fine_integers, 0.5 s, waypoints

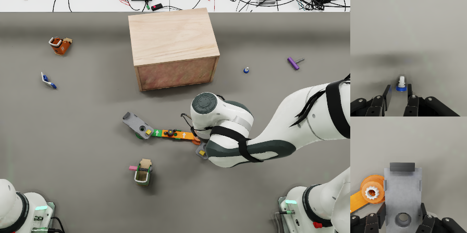R 233 -163 69, -3 -17 -98, -61 -78 15, 57. L 373 874 67, -15 -11 -98, -3 -99 12, 30. Camera -60 -3 1028, 40 -3 -92, -3 -100 2
23302,-16259,6938,28092,-9601,378,5652,37333,87372,6681,30156,-607,-2212,2992

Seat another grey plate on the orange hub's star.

26444,-15003,6478,28075,-9602,398,1619,37434,87331,6639,30154,-600,-2179,2997
